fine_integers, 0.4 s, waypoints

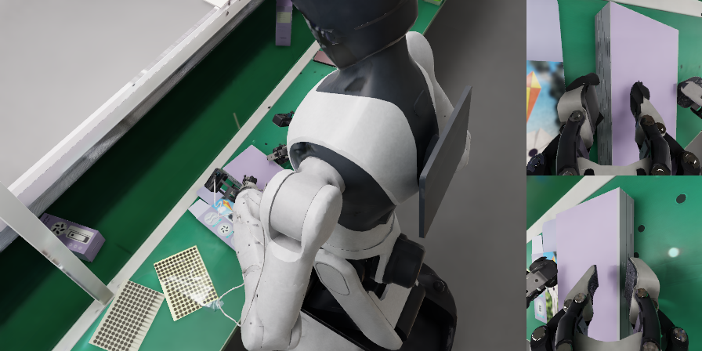R 273 -116 53, 71 31 -63, -16 -80 -58, 31. L 298 24 49, 54 -55 -64, -14 -81 57, 32. Camera -132 579 1148, 30 -47 -83, -84 -54 0
27296,-11567,5295,-24018,5146,-9470,3119,29777,2391,4873,23880,529,7692,3170

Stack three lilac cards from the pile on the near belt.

27443,-11160,5320,-23997,5126,-9510,3096,29860,2138,5038,23862,500,7782,3154
